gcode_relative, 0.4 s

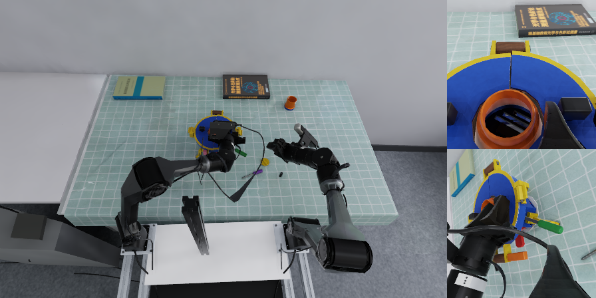R 259 -209 231, 58 49 -65, -18 -71 -69, 39. L 378 -43 174, 88 -8 -48, -9 -100 0, 34. Camera -194 -8 968, 52 -2 -85, -1 -100 2

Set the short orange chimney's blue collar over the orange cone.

T1 G91 G1 X0.0 Y0.0 Z0.0 A0.0 B0.0 C0.0 S40.4
T2 G91 G1 X-9.1 Y0.3 Z5.5 A0.0 B0.0 C0.0 S34.2
